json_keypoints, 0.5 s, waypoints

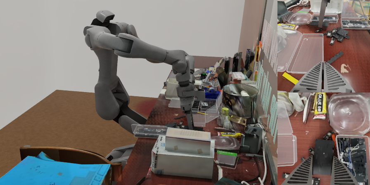R 311 -198 39, 19 3 -98, 16 -99 0, 55. L 241 34 30, 17 -68 -71, -97 -24 0, 2. Base. Camera 593 -1737 796, -33 88 -34, 94 35 0
{"right": {"points": [287.9, -202.0, 156.2, 305.4, -161.2, 38.7, 317.1, -234.8, 38.5]}, "left": {"points": [220.7, 116.1, 114.5, 230.7, 31.3, 29.5, 251.8, 36.6, 29.5]}, "base": [0.0, 0.0, 0.000]}

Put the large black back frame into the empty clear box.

{"right": {"points": [288.7, -200.0, 173.0, 306.7, -159.8, 55.6, 318.6, -231.6, 55.4]}, "left": {"points": [220.8, 116.1, 114.5, 231.7, 31.4, 29.6, 251.1, 36.3, 29.5]}}
